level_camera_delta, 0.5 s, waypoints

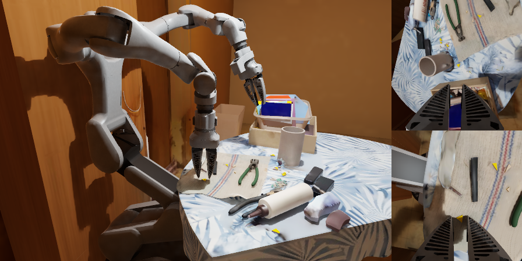R 31 478 851, 0 100 1, 99 0 -14, 30. L 281 278 1128, 37 91 -17, -69 39 61, 27. Camera 510, 0 34 94, 100 0 0

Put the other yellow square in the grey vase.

R500511499500510499501 L500500500500500500499
